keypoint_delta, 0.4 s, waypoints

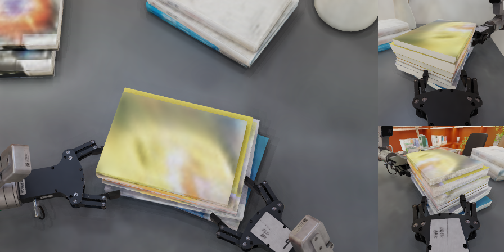R 71 741 161, -72 11 68, 69 0 73, 70. L -130 745 211, 96 14 23, 23 -1 -97, 69. Camera 801, 0 93 36, 100 0 0

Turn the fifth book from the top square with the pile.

R492501503501501500501501500 L508499499500498505502498496
